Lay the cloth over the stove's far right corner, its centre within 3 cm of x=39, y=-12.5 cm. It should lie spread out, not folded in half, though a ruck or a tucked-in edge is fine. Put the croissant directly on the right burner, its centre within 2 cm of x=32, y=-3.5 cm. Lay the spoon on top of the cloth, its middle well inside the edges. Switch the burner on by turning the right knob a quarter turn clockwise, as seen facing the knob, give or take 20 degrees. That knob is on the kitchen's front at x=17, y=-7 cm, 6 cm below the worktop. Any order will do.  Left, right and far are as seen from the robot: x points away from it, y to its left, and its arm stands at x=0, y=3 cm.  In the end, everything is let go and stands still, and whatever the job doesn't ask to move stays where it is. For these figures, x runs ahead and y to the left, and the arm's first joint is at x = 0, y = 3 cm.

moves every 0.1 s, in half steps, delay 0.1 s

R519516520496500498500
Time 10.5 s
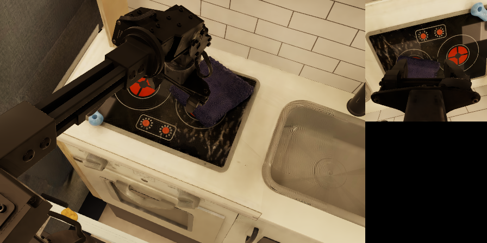C563 R496617321494599512418488556056

R535532533492500497500
R528530526492500499500
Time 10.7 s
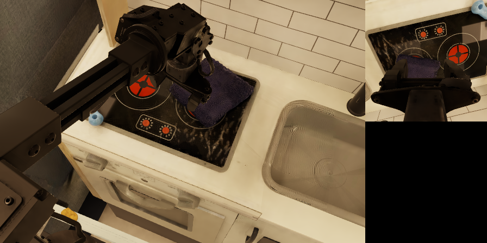C563 R498619324494599511418489556056

R530532528490502497500
R537532535490502495500
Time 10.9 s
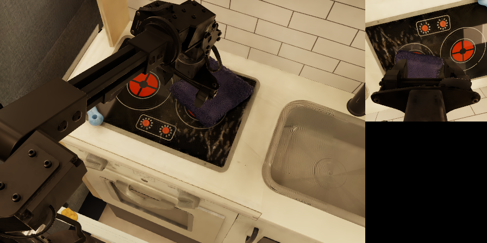C563 R501622327495600508419491557056

R535534533492500497500
R526534524492500499500
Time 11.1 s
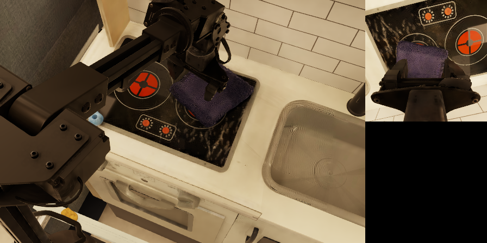C563 R505625331496600506419493558056

R517518513
R513518509496500498500
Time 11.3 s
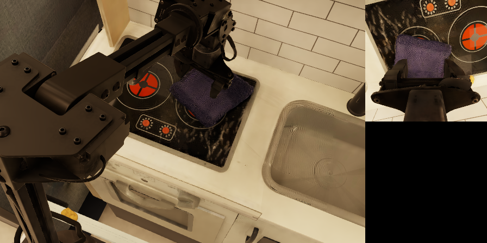C563 R506627333496600505419494558056

R513518509496500498500
R513520509494498498500
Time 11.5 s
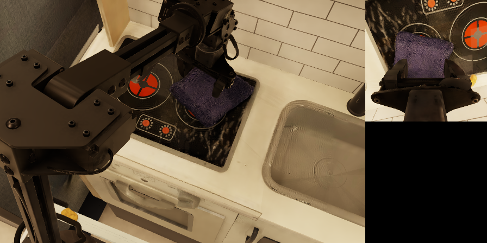C563 R507629334496600504419495558056

R513516507
R507514507
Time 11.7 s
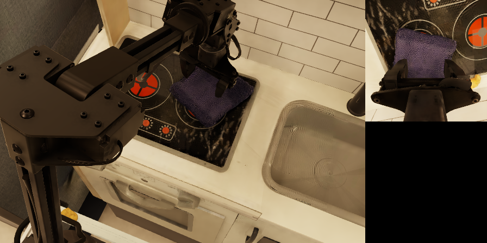C563 R509630335497600503419496558056

R508514505496500498500
R510514505
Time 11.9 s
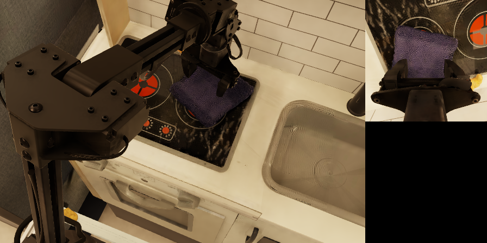C563 R509631335497600502419497559056

R510514505
R506510502
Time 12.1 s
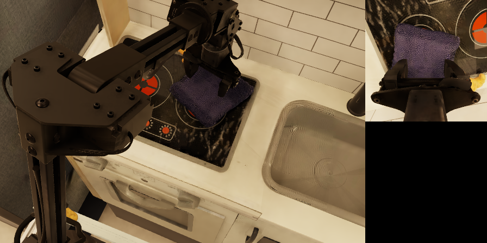C563 R510632336497600502419497559056

R504504500
R504502500
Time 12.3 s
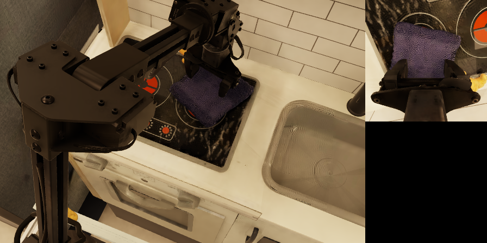C563 R510633336497600501419497559056

hold
hold
hold
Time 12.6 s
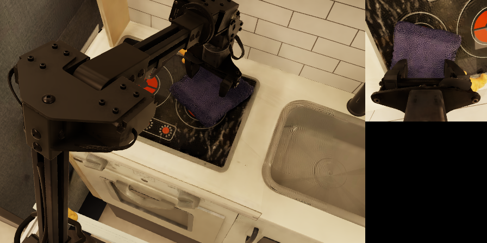C563 R510633336498600501419497558056

hold
hold
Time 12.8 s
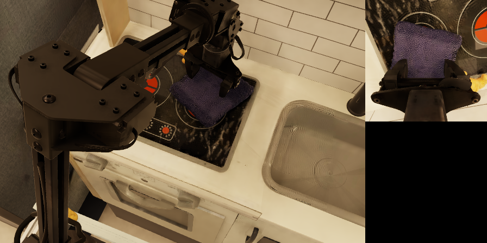C563 R510633336498600501419498558056

R500512496
R496526496
R495532492
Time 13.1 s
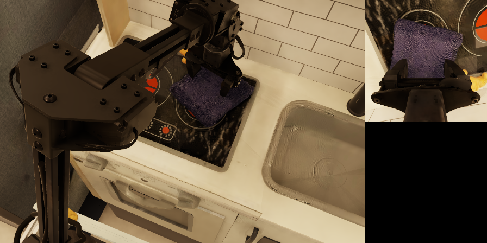C563 R511634337500600504419498558056

R495532490
R521522488496490502500
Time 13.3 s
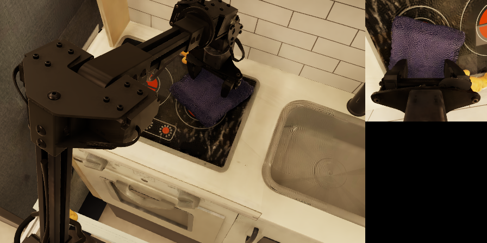C563 R511636337500600504419498558056

R547512488496480502500
R567510485496476502500
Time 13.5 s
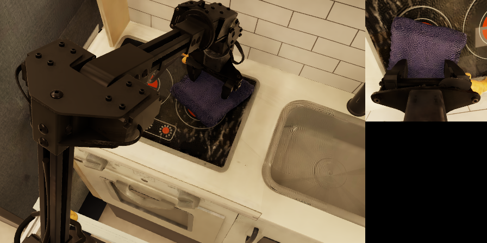C563 R514637338501600505414498551056

R576514480494478504500
R550516478494490504500
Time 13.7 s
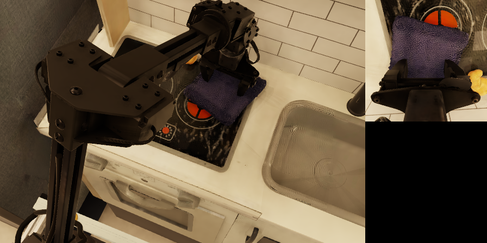C563 R521637337501600505409499542056

R542514481496492504500
R545508488496486504500
